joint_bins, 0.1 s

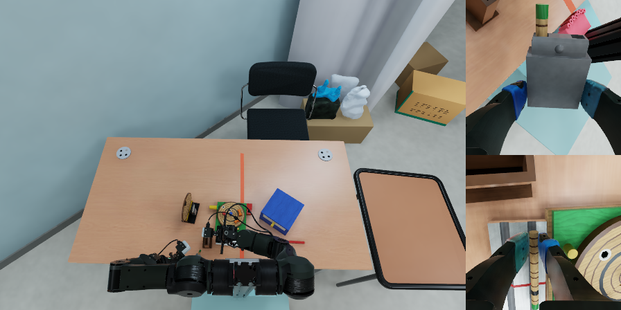R joints 32 -4 -79 60 15 13 -51, 225 100 32, 20 27 -94, 98 -9 18, 7. L joints 10 -87 62 97 -57 -33 -12, 78 200 115, 9 -70 -71, -62 -60 51, 46. Camera -84 30 1320, 51 1 -86, 1 -100 0

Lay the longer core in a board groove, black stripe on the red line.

123 126 137 126 116 134 128 0 128 128 128 128 128 128 128 7
